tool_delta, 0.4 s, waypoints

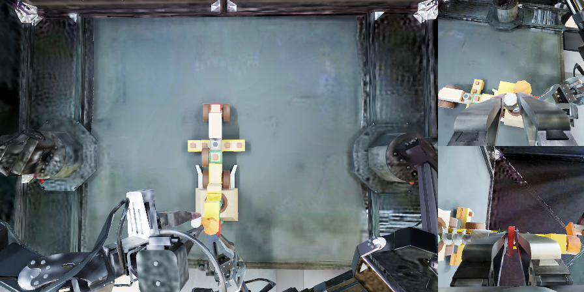R -23 529 -173, -50 4 87, -7 -100 1, 6. L -46 406 -113, 70 70 11, 15 0 -99, 11. Camera 700, -2 100 4, 100 2 0

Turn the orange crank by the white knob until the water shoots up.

R500500500500500500494 L505480509503498496489
